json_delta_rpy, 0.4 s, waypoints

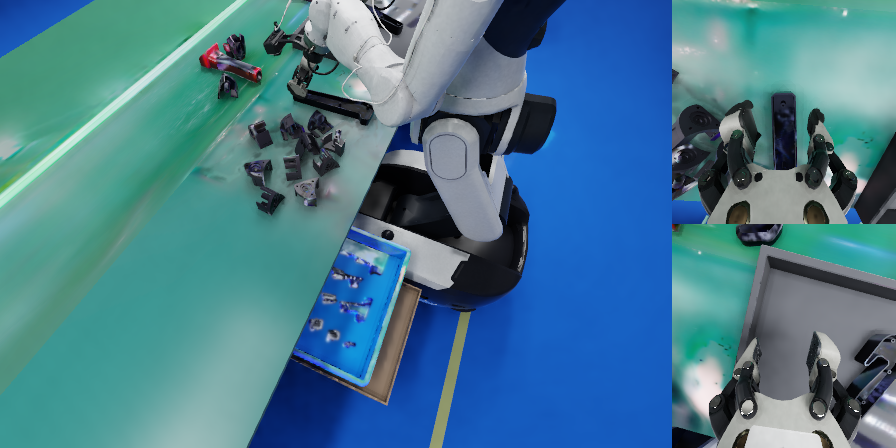R 389 -271 101, 59 17 -79, 27 -96 0, 67. L 390 43 50, 37 3 -93, 7 -100 0, 69. Camera -1 728 643, 15 -44 -88, -91 -40 4

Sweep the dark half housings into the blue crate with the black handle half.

{"right": {"position": {"x": -0.2, "y": 0.3, "z": -0.5}, "rotation": {"roll": 0.0, "pitch": 0.1, "yaw": 0.1}, "grip": 0.57}, "left": {"position": {"x": 0.0, "y": 0.0, "z": -12.0}, "rotation": {"roll": -0.3, "pitch": 2.5, "yaw": -0.5}, "grip": 0.57}}
